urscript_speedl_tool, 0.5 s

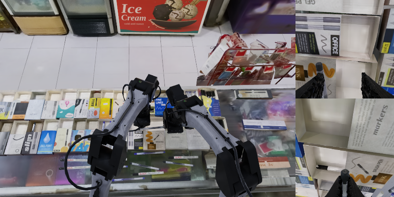R 91 844 324, -27 96 7, 10 9 -99, 8. L -17 839 341, -3 100 -9, -4 9 100, 44. Camera 934, 1 88 48, 100 -1 0

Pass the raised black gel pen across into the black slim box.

speedl(in_tool([0.001, -0.003, -0.001, 0.01, 0.00, 0.01]), a=5) # right
rq_move(255) # right
speedl(in_tool([0.001, -0.001, 0.000, 0.00, -0.01, 0.01]), a=5) # left
rq_move(136) # left
